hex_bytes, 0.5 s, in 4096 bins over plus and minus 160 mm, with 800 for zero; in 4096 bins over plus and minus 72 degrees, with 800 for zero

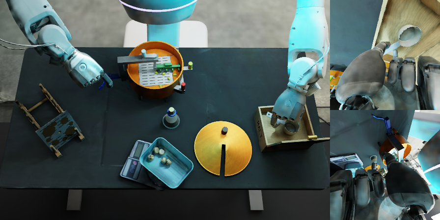R -209 1017 590, 22 97 13, -52 0 85, 35, tips -49 -75 199, -46 -121 201, -24 -78 97, -3 -79 92, 16 -86 82. L 407 1146 501, 16 99 -4, -33 2 -94, 17, tips -42 84 192, -42 111 192, -24 80 99, -4 81 93, 15 86 83. Camera 1223, 0 91 43, 100 0 0

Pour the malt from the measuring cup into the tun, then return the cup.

8008008008008008009D78008008008008008008008008008008008008008008007FE7FA8058027FD7FFAE47E37CA8157EE835813800800800800800800800800800
